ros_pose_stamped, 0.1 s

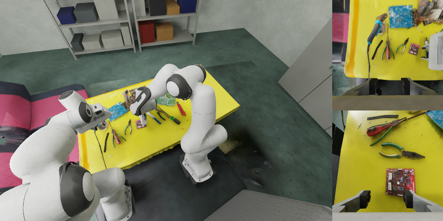R 420 -31 86, -21 22 -95, 97 -6 -23, 56. L 342 229 292, -10 -16 -98, 16 -98 14, 42. Camera -220 34 1056, 54 -23 -81, -40 -92 0
right_pose: {position: {x: 0.4204, y: -0.0314, z: 0.0856}, orientation: {x: -0.728, y: -0.667, z: 0.003, w: 0.156}}
right_gripper: {position: 0.0557}
left_pose: {position: {x: 0.3424, y: 0.2285, z: 0.2916}, orientation: {x: 0.992, y: 0.078, z: -0.055, w: 0.077}}
left_gripper: {position: 0.0422}

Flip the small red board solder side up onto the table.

right_pose: {position: {x: 0.4213, y: -0.0321, z: 0.0841}, orientation: {x: -0.727, y: -0.670, z: 0.003, w: 0.152}}
right_gripper: {position: 0.0579}
left_pose: {position: {x: 0.3438, y: 0.2294, z: 0.2908}, orientation: {x: 0.993, y: 0.077, z: -0.056, w: 0.075}}
left_gripper: {position: 0.0420}
